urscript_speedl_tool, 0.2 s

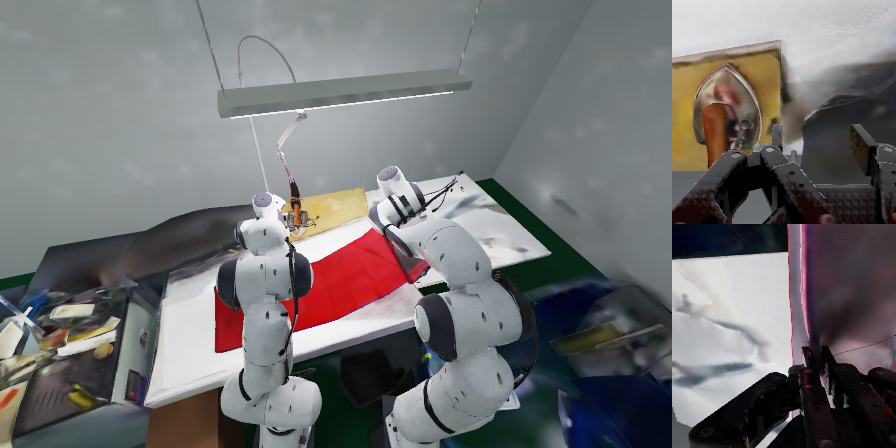R 325 790 710, 45 88 13, -86 47 -21, 9. L -292 938 836, -12 90 42, -97 0 -26, 56. Camera 1908, 1 74 67, 100 -2 0

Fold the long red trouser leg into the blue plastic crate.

speedl(in_tool([-0.006, -0.158, -0.283, 0.64, -0.05, 0.03]), a=5) # right
rq_move(255) # right
speedl(in_tool([0.000, 0.000, 0.000, 0.00, 0.00, 0.00]), a=5) # left
rq_move(95) # left
